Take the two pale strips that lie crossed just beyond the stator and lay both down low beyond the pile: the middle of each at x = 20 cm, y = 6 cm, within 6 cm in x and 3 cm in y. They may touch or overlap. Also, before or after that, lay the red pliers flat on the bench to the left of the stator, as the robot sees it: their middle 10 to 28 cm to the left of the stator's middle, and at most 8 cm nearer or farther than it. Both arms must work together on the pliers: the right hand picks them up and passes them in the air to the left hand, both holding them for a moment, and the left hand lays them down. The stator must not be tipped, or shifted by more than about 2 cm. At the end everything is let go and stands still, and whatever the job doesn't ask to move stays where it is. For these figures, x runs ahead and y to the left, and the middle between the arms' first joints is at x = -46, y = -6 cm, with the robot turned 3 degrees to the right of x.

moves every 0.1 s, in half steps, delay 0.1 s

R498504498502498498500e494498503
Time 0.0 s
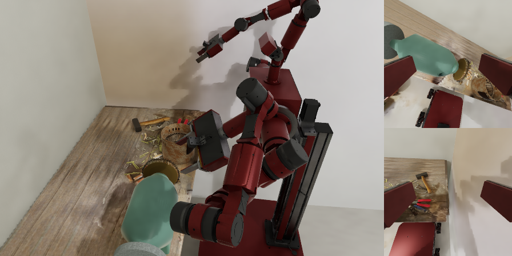C535 R508635617422562511510495599092e629554580 L490637404425565512482462591092e514618331

R490518489507490491500e473488508
R477532481512480484500e448480515
R468546474515472478500e422472523
R461560467517466473500e401470528
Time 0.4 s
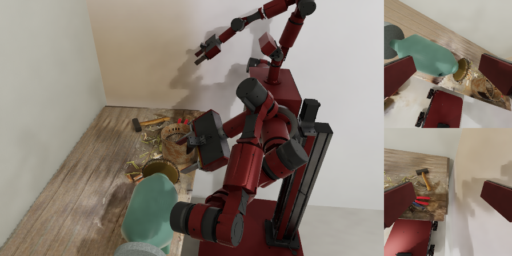C535 R503639614427568507497487599092e619551584 L490637404425565512482462591092e514618331

R456574462518458471500e382472535
R454586460518452469500e366480541
R455596456516448468500e352490543
R459608455514442468500e343502544
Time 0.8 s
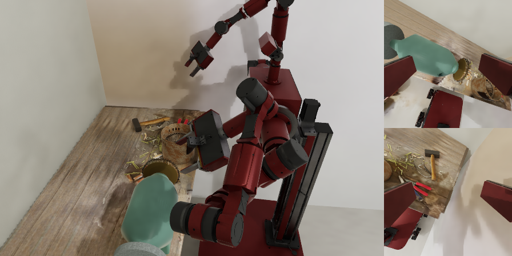C535 R493653607440580496464478591092e597547590 L490637404425565512482462591092e514618331

R468616456512442468500e341518546
R474620455508442471500e345532548
R482622458505442475500e349546545
R491622461499446478500e358558542
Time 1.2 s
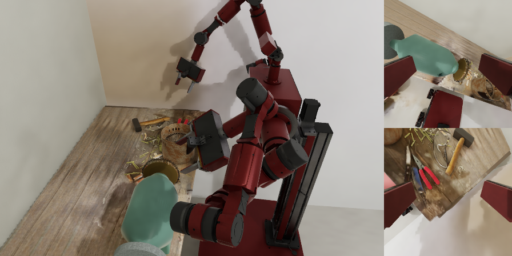C535 R485677598463591482425482563092e564551600 L490637404425565512482462591092e514618331

R499614466497450480500e372564540
R506606471496456482500e390568535
R511594474494462485500e407566529
R513578478494470489500e427558524
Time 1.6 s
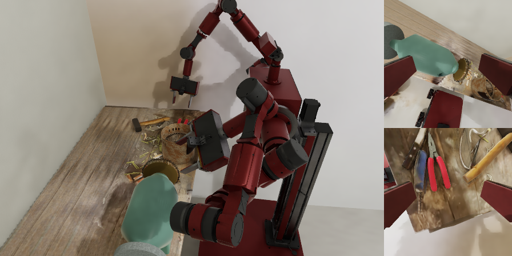C535 R484700591484594471406494532092e539563608 L490637404425565512482462591092e514618331

R512556484495476493500e450544517
R511534490497486494500e471528508
R507516495e488512504
R506506497
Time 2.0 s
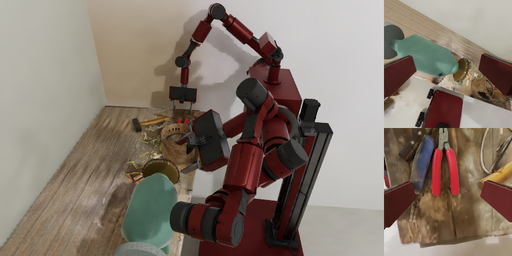C535 R485710589492594467402499519092e529571611 L490637404425565512482462591092e514618331

R506502497
R506502497
R506504497
R504502497
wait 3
R496504501500498500460
R492508501500496500460
